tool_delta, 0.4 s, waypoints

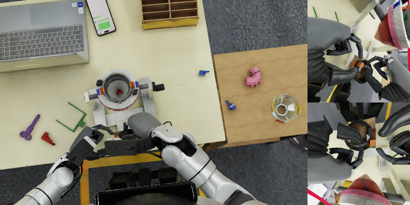R -88 1126 119, -48 84 -24, -14 20 97, 6, tips 64 101 102, 63 114 139, 46 91 76, 21 106 83, 1 113 79. L -132 1114 114, 98 21 5, 9 -19 -98, 27, tips 59 -108 100, 56 -135 124, 32 -104 59, 13 -114 66, -8 -116 61. Camera 1233, 0 98 20, 100 0 0

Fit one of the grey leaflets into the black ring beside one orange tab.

R500501499500500500494t500500500i500500500m500500500 L499502494499501500503t500500499i500501500
